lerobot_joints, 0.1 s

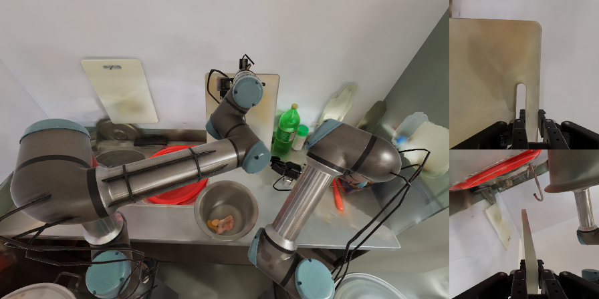R joints 54 -47 102 -15 -34 -191, 483 -214 190, 14 93 35, -93 0 37, 18. L joints 28 -81 88 -147 -36 53, 611 -87 532, 93 -1 -37, 37 5 93, 21. Camera -111 -42 928, 66 2 -75, 3 -100 1
{"right_j1.pos": 54.3, "right_j2.pos": -47.3, "right_j3.pos": 101.8, "right_j4.pos": -15.3, "right_j5.pos": -33.6, "right_j6.pos": -190.7, "right_grip.pos": 20, "left_j1.pos": 28.5, "left_j2.pos": -81.3, "left_j3.pos": 88.0, "left_j4.pos": -146.6, "left_j5.pos": -35.5, "left_j6.pos": 53.1, "left_grip.pos": 24}

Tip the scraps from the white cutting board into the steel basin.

{"right_j1.pos": 55.9, "right_j2.pos": -44.4, "right_j3.pos": 95.9, "right_j4.pos": -11.6, "right_j5.pos": -33.7, "right_j6.pos": -196.1, "right_grip.pos": 0, "left_j1.pos": 27.1, "left_j2.pos": -80.5, "left_j3.pos": 89.6, "left_j4.pos": -155.2, "left_j5.pos": -31.8, "left_j6.pos": 57.5, "left_grip.pos": 0}
